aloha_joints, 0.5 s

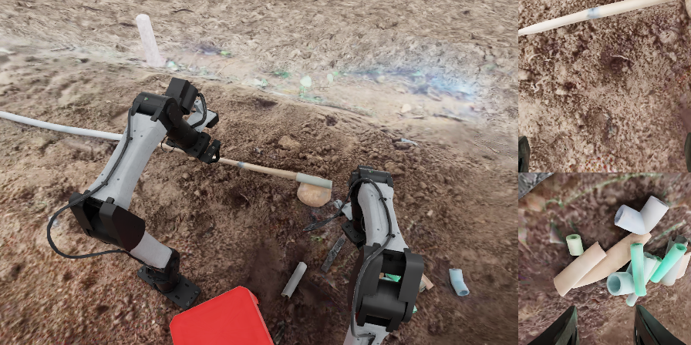R joints 21 112 101 -84 16 -32, 345 -185 511, 2 -29 -96, 81 -56 19, 38. L joints 13 77 96 -82 5 11, 278 313 671, 45 1 -89, 2 -100 0, 98. Camera -143 -142 1254, 56 35 -75, 53 -85 0
[0.223, 1.351, 1.679, -1.439, 0.087, 0.185, 1.00, 0.361, 1.957, 1.759, -1.462, 0.287, -0.565, 0.38]

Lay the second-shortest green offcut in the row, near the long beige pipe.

[0.223, 1.351, 1.679, -1.439, 0.087, 0.185, 1.00, 0.245, 2.008, 1.805, -1.433, 0.345, -0.807, 0.38]
